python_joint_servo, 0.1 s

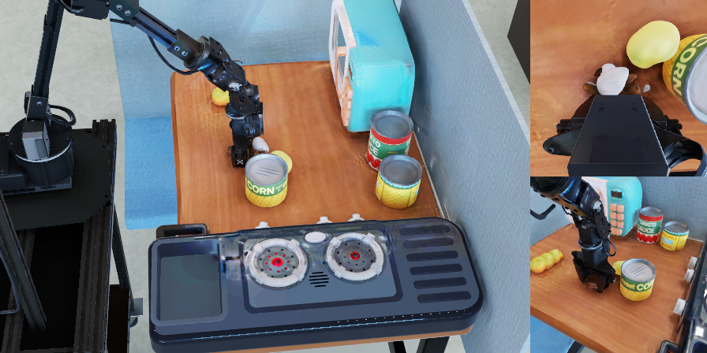R joints -1 17 27 2 42 4, 312 -2 13, 5 1 -100, -14 -99 -1, 35. Camera 193 -931 1022, 11 65 -75, 99 -16 1
arm.servo_j([-0.022, 0.304, 0.467, 0.037, 0.736, 0.074])
arm.gripper.move(0.035)

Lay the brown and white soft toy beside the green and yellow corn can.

arm.servo_j([-0.027, 0.216, 0.492, 0.023, 0.816, 0.064])
arm.gripper.move(0.000)
